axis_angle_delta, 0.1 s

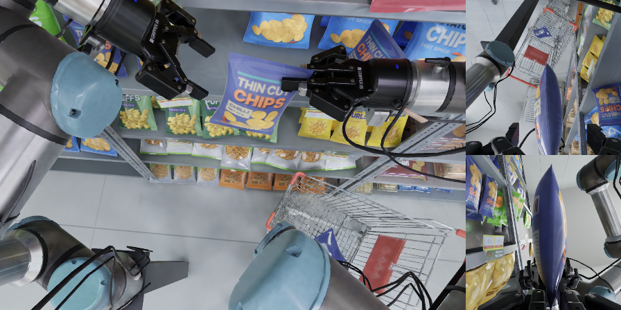R 345 -112 400, 4 100 -6, -98 5 19, 15. L 349 17 395, -12 -72 -68, 99 -4 -14, 80. Camera 75 -41 840, 31 2 -95, 6 -100 0

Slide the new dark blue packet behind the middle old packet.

right position: 0.0 0.0 0.1; gripper: 0.0
left position: 0.0 0.4 0.7; rotation: 0.70 -0.72 -0.01 1.3; gripper: 8.0
